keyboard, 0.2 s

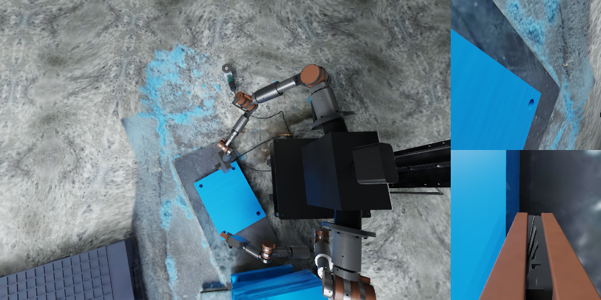R -34 1439 167, -25 93 -27, -46 14 88, 0. L 7 1279 -278, -77 56 30, -52 -83 20, 67. Camera 1497, 0 98 21, 100 0 0

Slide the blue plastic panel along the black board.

R> s6 L> x2
